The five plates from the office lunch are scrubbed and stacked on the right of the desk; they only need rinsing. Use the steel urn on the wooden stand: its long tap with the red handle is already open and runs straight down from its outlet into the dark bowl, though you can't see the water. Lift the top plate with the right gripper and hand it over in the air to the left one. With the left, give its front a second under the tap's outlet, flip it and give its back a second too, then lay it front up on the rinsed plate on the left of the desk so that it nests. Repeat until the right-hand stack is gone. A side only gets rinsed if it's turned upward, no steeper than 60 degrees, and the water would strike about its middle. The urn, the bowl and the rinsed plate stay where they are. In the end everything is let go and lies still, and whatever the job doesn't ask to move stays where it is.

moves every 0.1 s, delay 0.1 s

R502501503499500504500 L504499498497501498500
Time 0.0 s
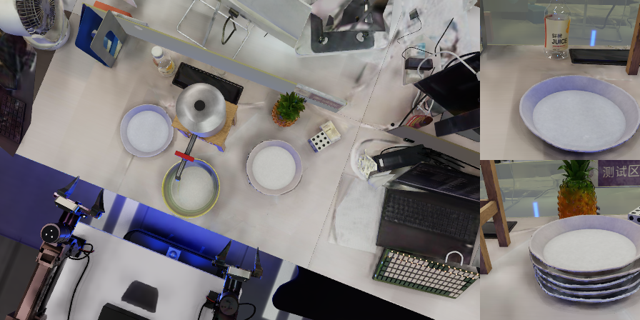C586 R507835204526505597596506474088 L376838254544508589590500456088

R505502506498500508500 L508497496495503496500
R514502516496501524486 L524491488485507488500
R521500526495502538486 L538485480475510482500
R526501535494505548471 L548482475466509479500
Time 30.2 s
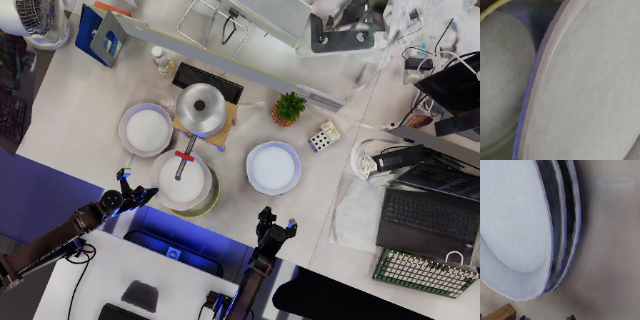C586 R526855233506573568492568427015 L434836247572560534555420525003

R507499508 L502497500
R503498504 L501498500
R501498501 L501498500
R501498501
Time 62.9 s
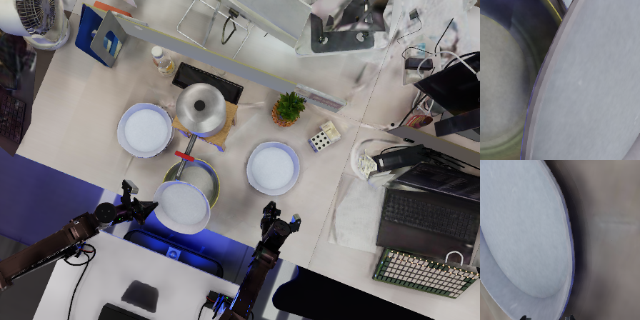C586 R529862236507572569492570429015 L433833235583549526555434448003

L503471496560524497498
L503469501561519496498
L503471507562513496498
L503473510563509496498
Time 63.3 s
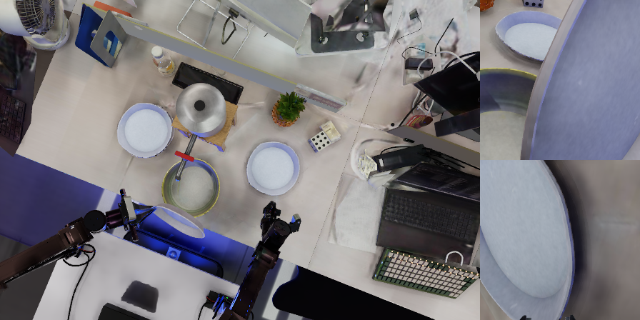C586 R529862236507572569492570429015 L434825234593527527530491405003

L502477515563504499498
L502480518564500501498
L503487520564496504498
L503491520564493506498
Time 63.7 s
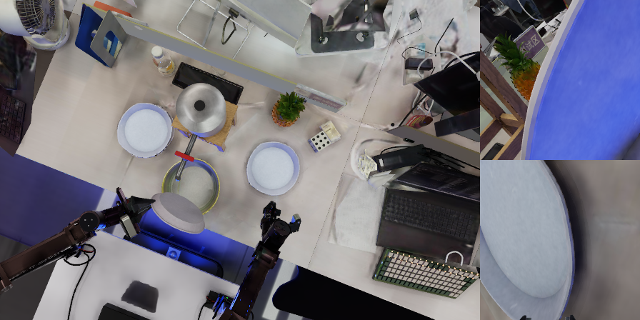C586 R529862236507572569492570429015 L435819242594501533523570432003

L502497521560490508498
L501500521558488509498
L500500515542490507498
L499497510528492505498
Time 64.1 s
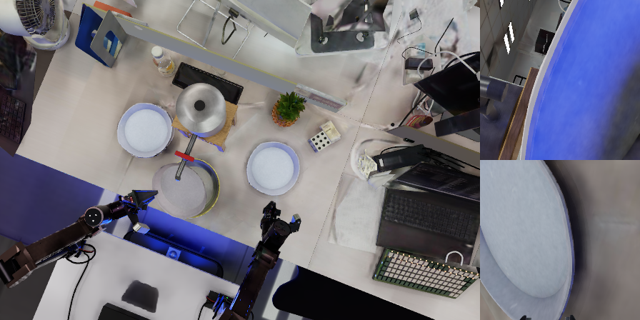C586 R529862236507572569492570429015 L436820249592489539517598488003

L499496505514496502498
L499499503505498500498
hold
hold
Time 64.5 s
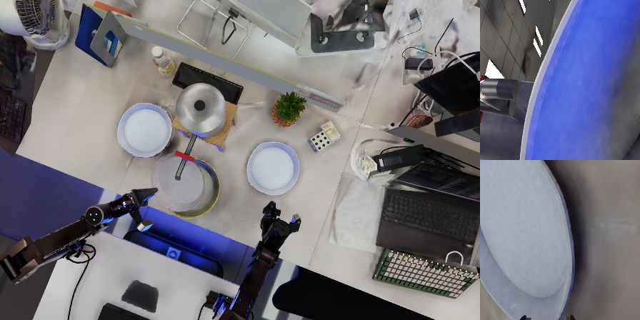C586 R529862236507572569492570429015 L436819250590484540514599507003

hold
hold
hold
hold
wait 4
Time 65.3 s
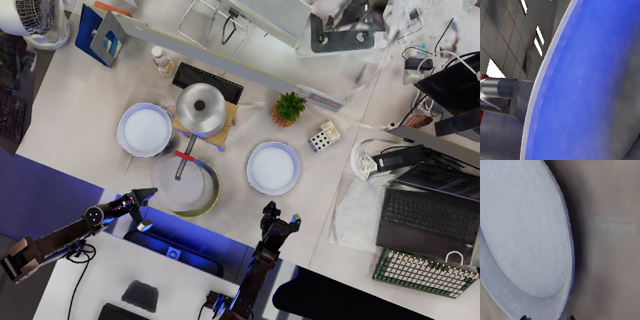C586 R529862236507572569492570429015 L436819250590484540514599507003

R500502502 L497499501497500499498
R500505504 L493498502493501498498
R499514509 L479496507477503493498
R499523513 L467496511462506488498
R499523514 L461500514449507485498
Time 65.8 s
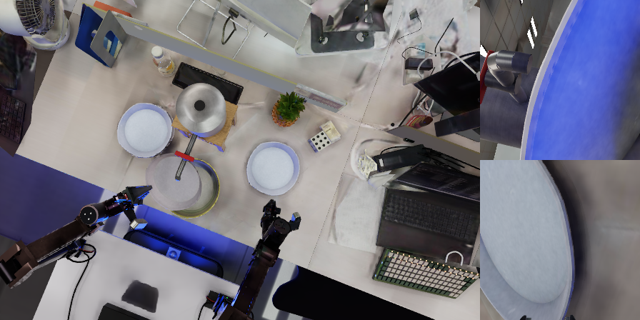C586 R529866239506571570492570429015 L428817254589485543524596484003

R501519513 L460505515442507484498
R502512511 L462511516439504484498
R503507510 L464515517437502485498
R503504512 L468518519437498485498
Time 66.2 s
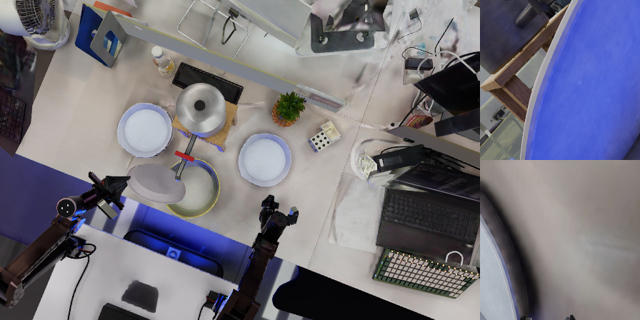C586 R529872242506572569492570429015 L414818259588496547539562432003

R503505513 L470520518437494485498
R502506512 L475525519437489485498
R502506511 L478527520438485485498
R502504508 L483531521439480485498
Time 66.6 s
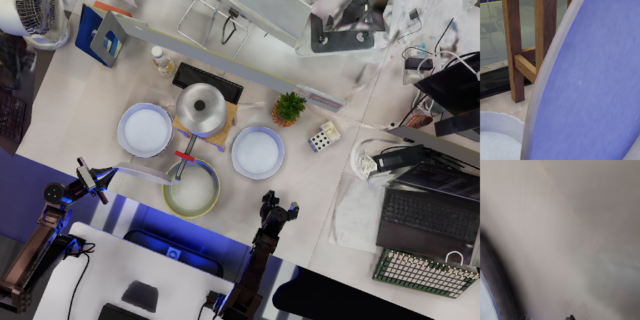C586 R529874246506572570492570429015 L402824267583518553555491417003

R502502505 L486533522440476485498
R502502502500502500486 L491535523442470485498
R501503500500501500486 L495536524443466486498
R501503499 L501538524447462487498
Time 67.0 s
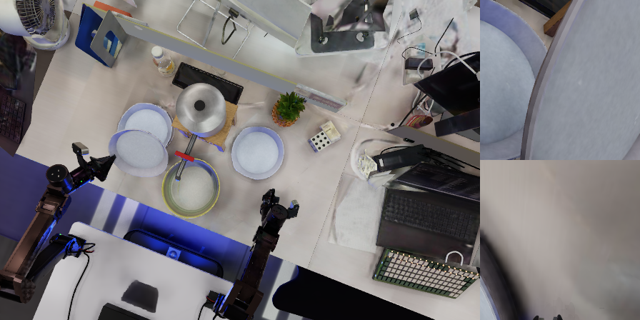C586 R530874248507571570492570429002 L398836277569545557568433470003

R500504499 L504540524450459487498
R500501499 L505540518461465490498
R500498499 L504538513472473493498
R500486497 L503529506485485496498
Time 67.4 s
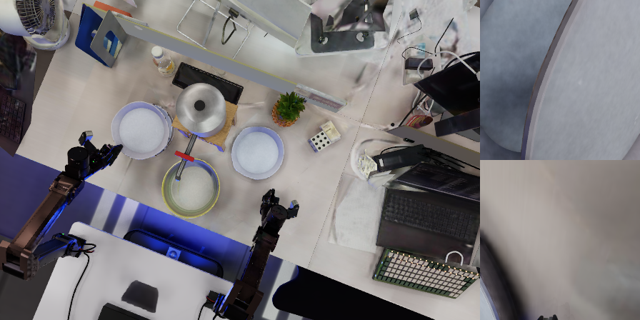C586 R530874248507571570492570429000 L400850286551568553555427541003

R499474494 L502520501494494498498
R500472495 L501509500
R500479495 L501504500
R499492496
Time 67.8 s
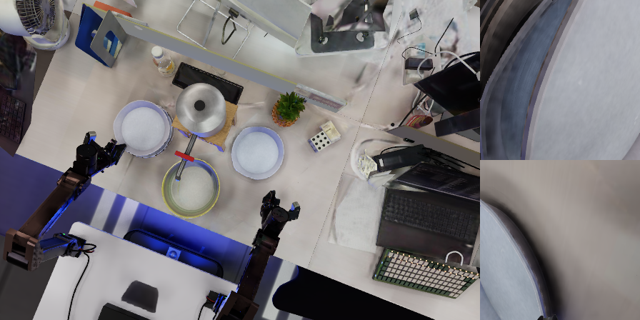C586 R530865247508571570492571430000 L400857287547571552549430552003

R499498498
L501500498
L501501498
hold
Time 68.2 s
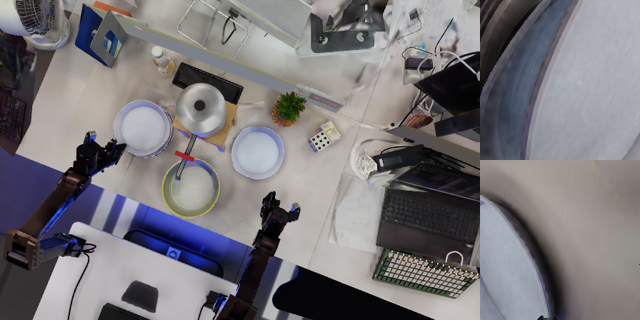C586 R529864246507571570492570429000 L400857287547571552549430552003

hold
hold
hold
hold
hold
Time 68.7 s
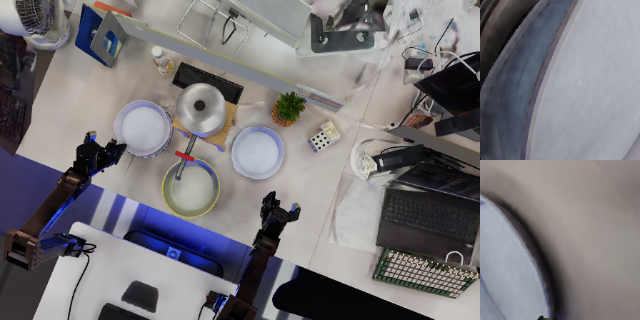C586 R529864246507572569492570429000 L400857287548571551549430552003

L500503499
L500506499
L501507499
L502506500
L502500502501500500514
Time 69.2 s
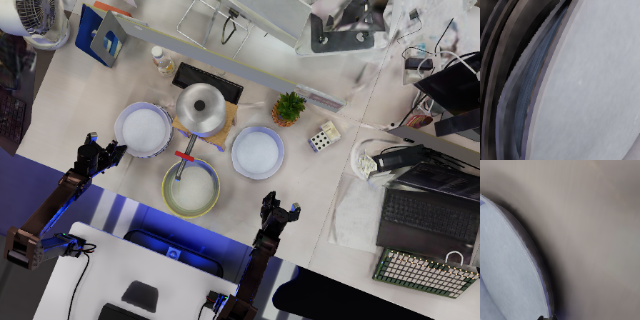C586 R529864246507572569492570429000 L400860286547572550550431553003

L502496503501499500510
R496499502500499500514 L499494501501499500506
R492499503500498500506 L496494497
R481497508500494500508 L490486491
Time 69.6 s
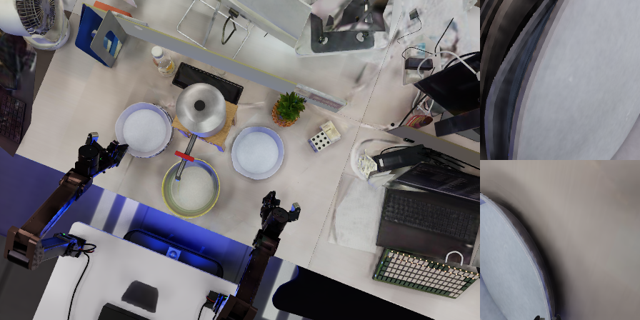C586 R528864246506572570492570429008 L401859286548571551550430551013

R472495512500490500505 L486481485
R476495510500491500506 L495478477499502500500
R484498506500494500500 L506479470498506501500
R494500502 L520478458498509501500
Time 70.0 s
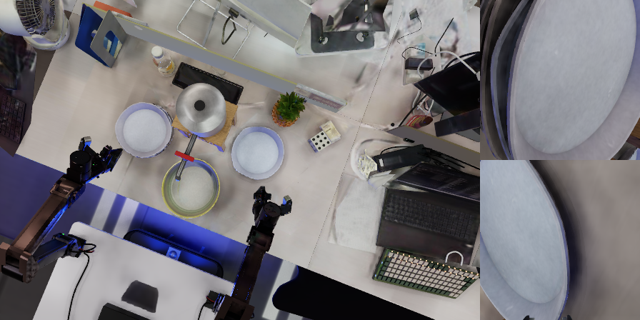C586 R520862250500571570500570429012 L399851280549570551550429550013

R498500500 L529474450498512501500
L533470447499512501500
L532470447499511501500
L531471447498511501508
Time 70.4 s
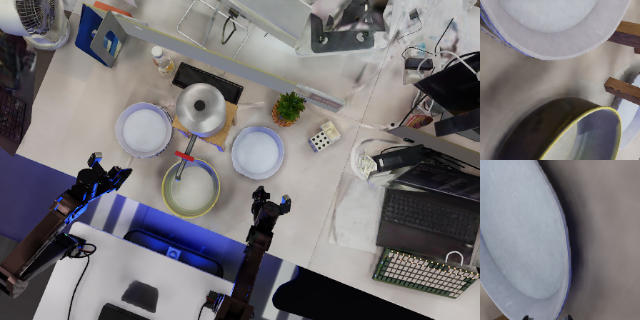C586 R520862250499571570501570429013 L411839261558570541558429540013

L531471449498510502508
L531470449499510502511
L531470449499510502507
L530471451499509501508
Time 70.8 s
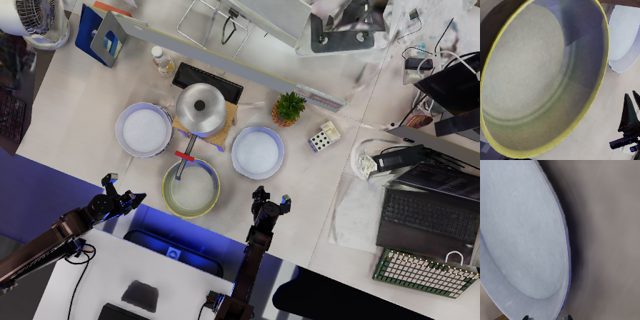C586 R520862250499571570501570429013 L426827240564571529565429529024

L529474453499509502505
L520482466500506502500
L512488479500503502500
L504496493
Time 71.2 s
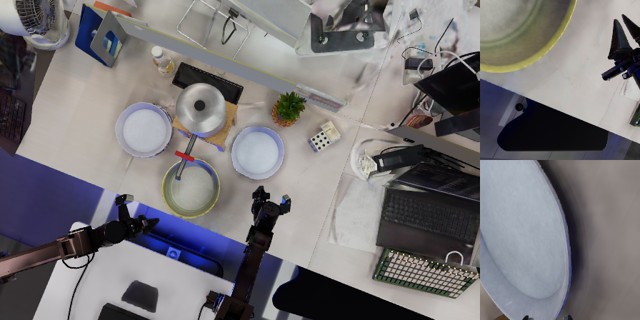C586 R520862250499571570501570429013 L437817222568571519568429519030

hold
L498501502
L499500502
L499500502
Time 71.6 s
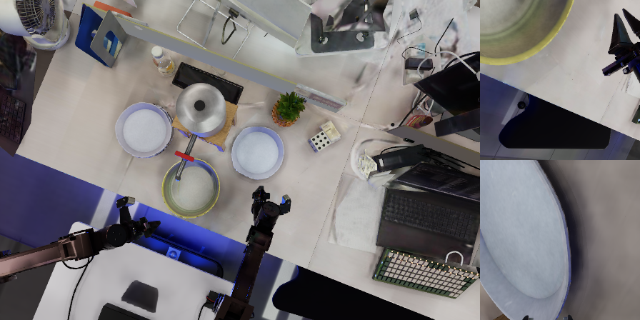C586 R519862250499571570501570429013 L437816221567571519569430519030

hold
hold
hold
hold
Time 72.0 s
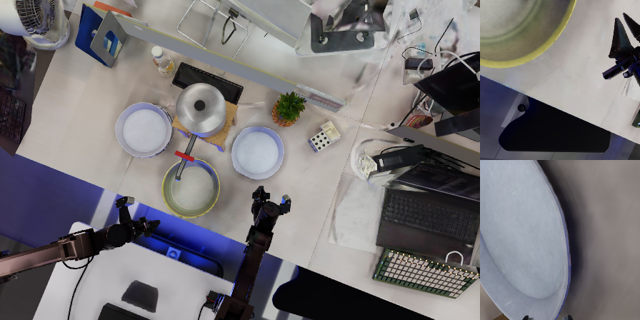C586 R519862250499572570501570428013 L437816222567572520569430520030

R499503502
R499505504
R499514510
R498521515
R499521516
R501516516
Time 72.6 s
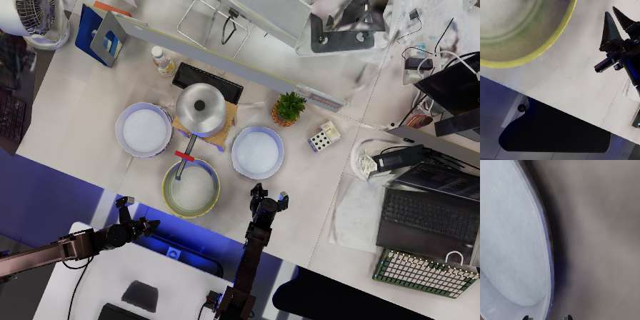C586 R517870253497573569501569427013 L437816222567572520569430520030

R503508515
R503504513
R503503514
R503504514
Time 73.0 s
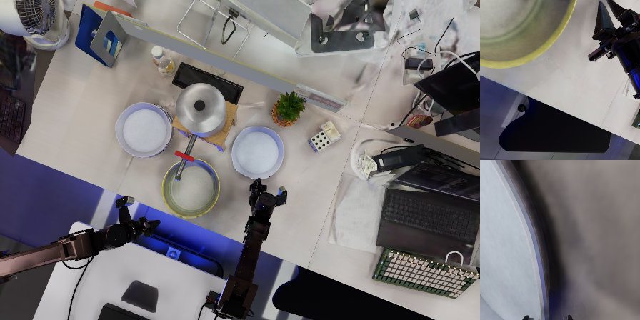C586 R517873257497572569501569428013 L437816222567572520569430520030

R502504513
R502504513
R503502510
R503501507
